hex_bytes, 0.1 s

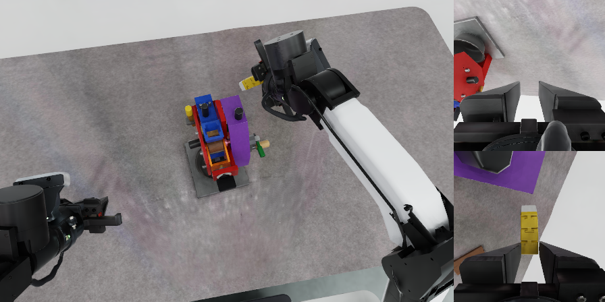R 77 527 390, -20 72 66, -46 -67 59, 22. L -238 540 125, 13 80 59, -99 14 3, 22. Camera 748, 0 92 39, 100 0 0

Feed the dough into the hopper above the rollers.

8008008007FC80A80AC7A800800800800800800BFF
